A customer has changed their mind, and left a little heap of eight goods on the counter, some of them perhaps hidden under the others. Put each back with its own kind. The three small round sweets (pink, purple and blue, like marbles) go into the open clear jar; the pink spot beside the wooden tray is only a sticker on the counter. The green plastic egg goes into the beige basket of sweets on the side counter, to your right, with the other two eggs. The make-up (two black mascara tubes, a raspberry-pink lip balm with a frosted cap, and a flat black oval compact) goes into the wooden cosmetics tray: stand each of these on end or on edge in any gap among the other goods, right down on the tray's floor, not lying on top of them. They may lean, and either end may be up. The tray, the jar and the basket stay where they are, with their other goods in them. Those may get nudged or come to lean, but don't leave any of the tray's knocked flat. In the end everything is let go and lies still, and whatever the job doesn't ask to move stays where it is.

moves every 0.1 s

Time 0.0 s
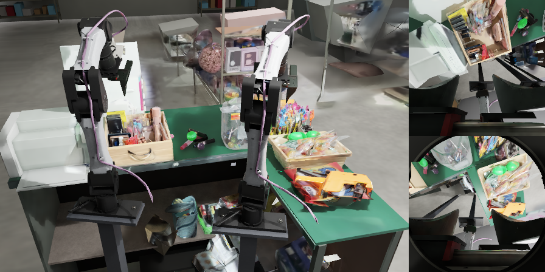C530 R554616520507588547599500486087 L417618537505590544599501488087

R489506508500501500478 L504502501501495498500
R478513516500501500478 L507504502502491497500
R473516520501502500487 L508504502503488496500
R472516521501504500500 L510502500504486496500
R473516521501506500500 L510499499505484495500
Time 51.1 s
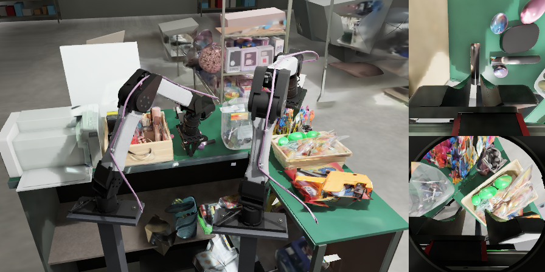C530 R575646544522588543589500454051 L482689551482591537591501541022

L500498501
L500498501
L500498501
L500498501501500500523
L500498501501500500523
L500498501501500500520
L501498502
L501498502
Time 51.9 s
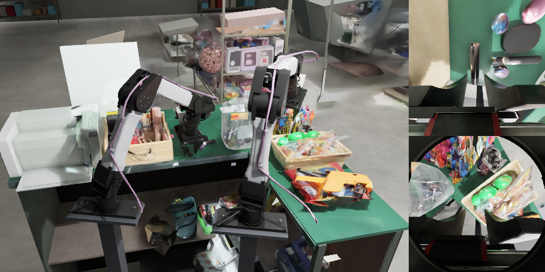C530 R575646544522588543589500454051 L482690551482591537591502541044

L501498502
L500497501
L500491501508500504500
L500485500515500507500
L499483499521500510500
L501484497524500511500
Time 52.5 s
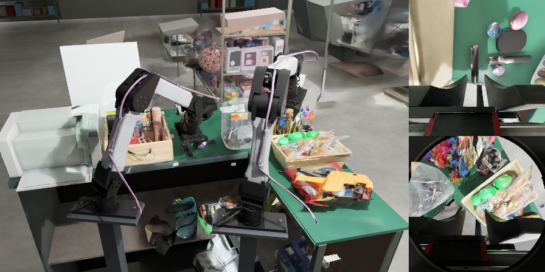C530 R575646544522588543589500454051 L482685552478583551592500539044

L499491498524499512500
L496498499525498513500
L494502499525497513500
L494504498525497513500
L494503498526497513500
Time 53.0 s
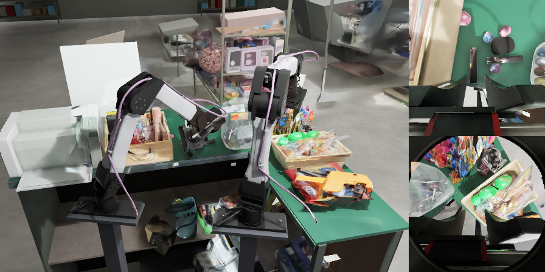C530 R575646544522588543589500454051 L483684552470559575592499538044

L494506498526498514500
L492511497517498513500
L490516496508498512500
L492519496502498509500
L496517496501499506500
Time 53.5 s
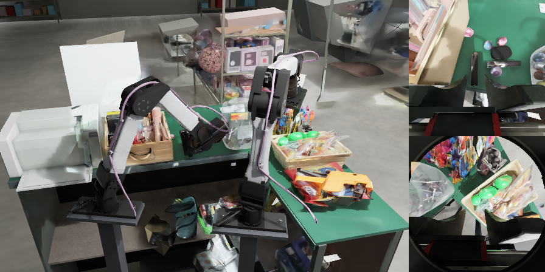C530 R575646544522588543589500454051 L481684552464541584592498540044

L498517496500500505500
L499515495499500504500
L499516495498501504500
L499516495498501504500
L499516494498501504500
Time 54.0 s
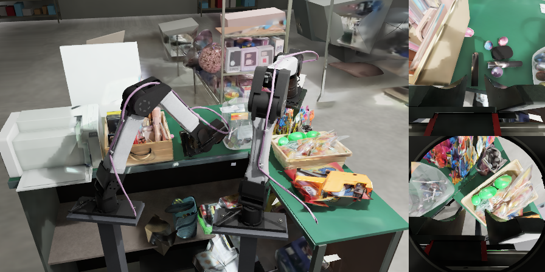C530 R575646544522588543589500454051 L481686552463540584592499540044

L499513495498501504500
L500508497
L500503499
hold
hold
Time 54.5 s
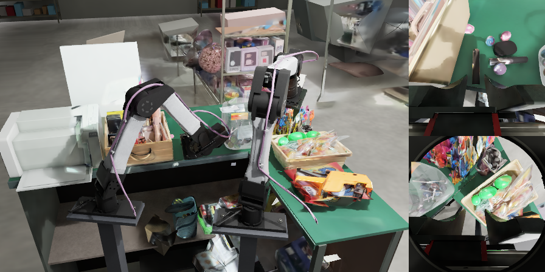C530 R575646544522588543589500454051 L481688551463540584592502540044

L500501500500500500460
L500501500500500500460
L501501499500500500475
L501501500500500500479
L501501500500500499479
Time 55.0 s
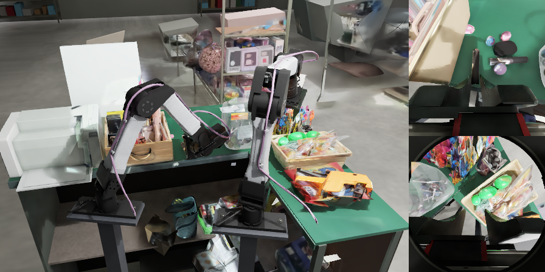C530 R575646544522588543589500454051 L481688551463539584592502540021

L501501500499500499479
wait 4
L501489500
L501478500
L503463501
L506449503502500496490
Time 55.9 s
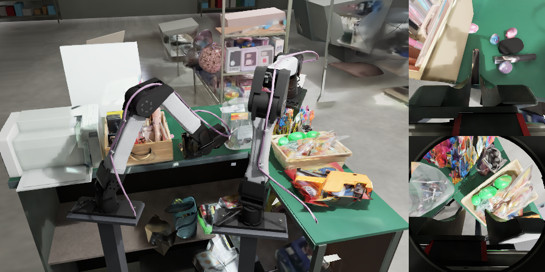C530 R575646544522588543589500454051 L478686549460542582591511539022

L511441507505500493490
R485502499501496500500 L511436510506499487490
R470504499502493500500 L508437509505497485490
R459505498503491499500 L505439508504496483490
R454503498504489499500 L503442508504495480490
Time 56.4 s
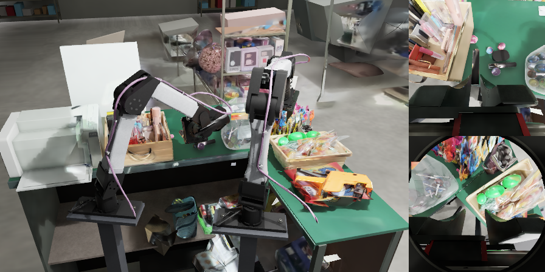C530 R567648545519587546592500461051 L480669549462545581591504540022

R454503497504489499500 L498444508504493478490
R456505496503490499500 L496446507503492477490
R455506496503490499500 L494449506503492476490
R455507496503490499500 L491452504503491476490
R457507496503491499500 L488454503503491477490
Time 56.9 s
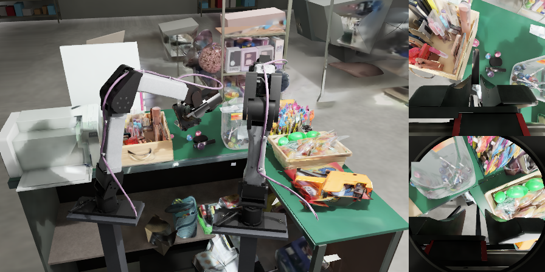C530 R548650544512584554598501478051 L476657549464554576586488549022

R458507497503491499500 L486458503503491477490
R458507497503492498500 L483461502503490477490
R459507497503492498500 L481463501503490478490
R459506497503492498500 L480468500502490479490
R459506499503492499500 L479472500501490480490
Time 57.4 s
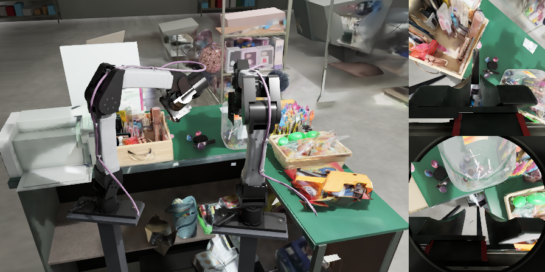C530 R530652545504581559600500494051 L468648549468563571575471560022

R460507499503492499500 L478477499500490481490
R461509503501491499500 L480482499499489482490
R461512506500490499500 L482486498497489483490
R462515510499490499500 L485489499496489484490
R463521514497489499500 L489488500496489484490
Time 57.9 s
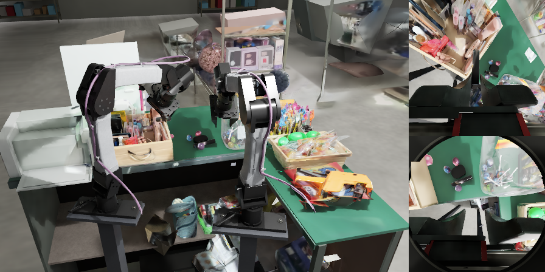C530 R514656547495580560600499509051 L460648547468574560560467573022

R464521519497488499500 L492484502497489483490
R464517523498487499500 L495483504498489483490
R464518525499486500500 L496486504497489484490
R464520525498485500500 L497488503495489485490
R466523523497484500500 L498490504495489486490
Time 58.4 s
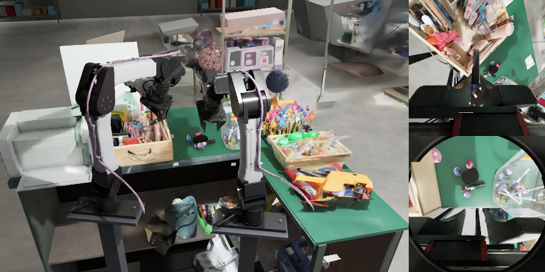C530 R502665555488582556597499523051 L456647547472584547543467584022

R469528522498485500500 L498492503494488485490
R472532520498485501500 L498492502493487484490
R478528515498488501500 L499490503495488486490
R484517508498491500500 L500491503495487484490
R487505505500494501500 L499492501494486483490
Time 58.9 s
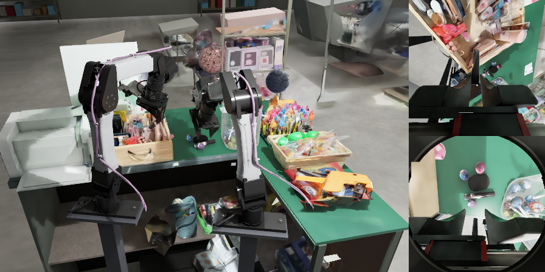C530 R496675561482584551594500535051 L454648546478592532524474593022

R489499505501496501500 L498494503492485481490
R490499504501497501500 L500496505491485481490
R491500503501497501500 L502498507489485480490
R491500503501497501500 L503500508489485480490
R493501502 L504501511489486480490
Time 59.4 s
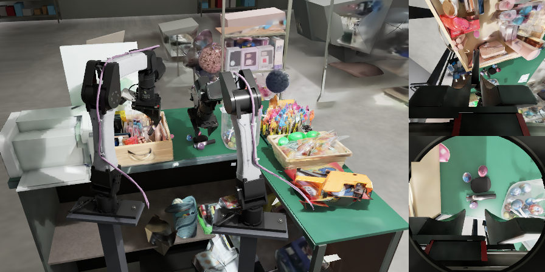C530 R494675562480583552593500537051 L451652547492599511500489599022

R496502502 L505501512489486480490
R498502501 L505504514490486480490
L504504514491487481490
L505501512494489484490
L506499510497492487490
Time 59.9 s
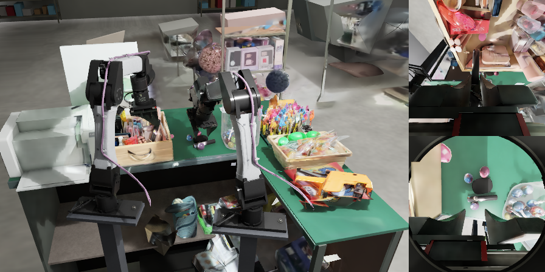C530 R493675562479583551593500538051 L450658550509599494483507598022

L506498508500495490490
L504499507501496493490
L502502506501496494490
L501505504499496495490
L500506502498496495490
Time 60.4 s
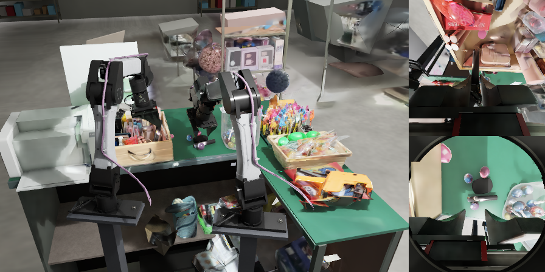C530 R493675562479583551593500538051 L452659552515599494479509597022

L500507502498497495490
L499504502499497496490
L499501502500498497490
L499498502501498497490
L499498502501498498490
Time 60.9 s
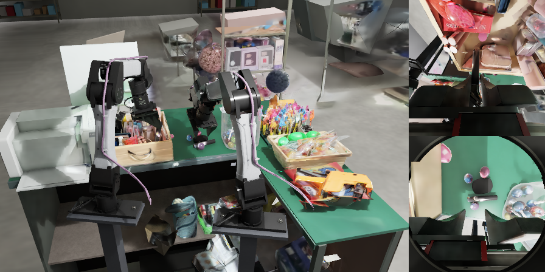C530 R493675562479583551593500538051 L452661552517598492478511597022

L499498501
L499498501
L499497501
L500497501
L501497501
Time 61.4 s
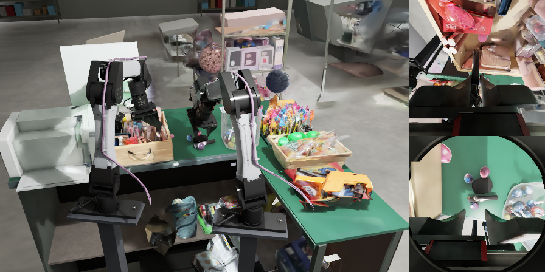C530 R493675562479583551593500538051 L452662552518598492477512597022

L501497500
L500497500
L500497500
L500497500
L500497500
L500497500
L500497500
L500497500
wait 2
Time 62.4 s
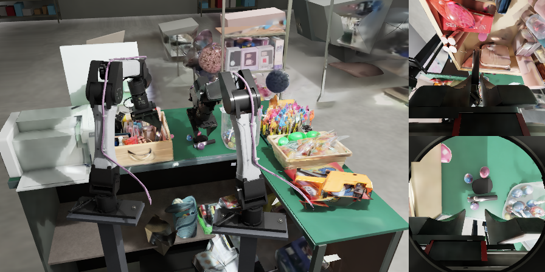C530 R493675562479583551593500538051 L452661552519598493477511597022

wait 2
R499512500 L502506501
R498522500 L504511501
R499526496 L504511500
R503533488494500498500 L503514498
R504533487494500498500 L502516499
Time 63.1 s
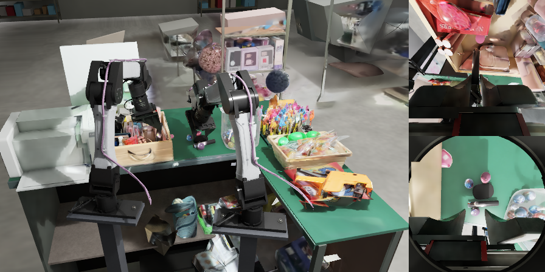C530 R491679565477581555592500538051 L452664553519598495476510597022

R505530488495500498500 L502517497
R505526488495500498500 L502514497
R505523488496500498500 L502512497
R504522489496500498500 L502512498
R505523488496501498500 L502512498
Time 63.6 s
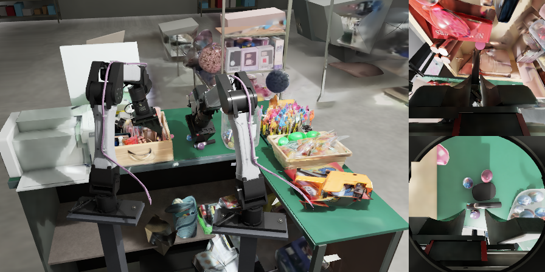C530 R491684565477581555592500538051 L452667553519598495476510597022

R505524488495501498500 L502512498
R506521487495501498500 L502511498
R505517488495500498500 L502511498
R505514488496501498500 L502512498
R505513489496501498500 L502511498
